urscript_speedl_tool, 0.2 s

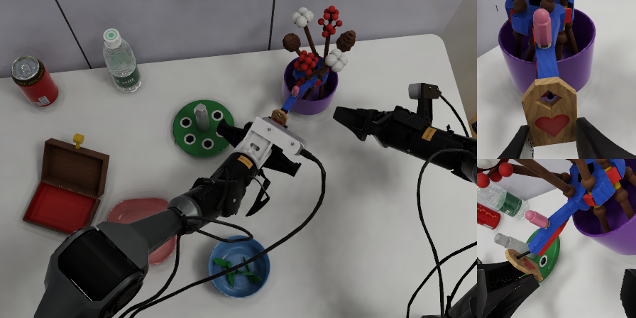R 202 860 410, -77 36 53, 57 76 32, 85. L 68 914 408, 46 48 75, 85 2 -53, 29. Camera 1018, 0 94 35, 100 0 0

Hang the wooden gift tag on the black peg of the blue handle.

speedl(in_tool([0.000, 0.000, 0.000, 0.00, 0.00, 0.00]), a=5) # right
rq_move(52) # right
speedl(in_tool([-0.006, 0.000, 0.026, 0.00, 0.00, 0.00]), a=5) # left
rq_move(197) # left
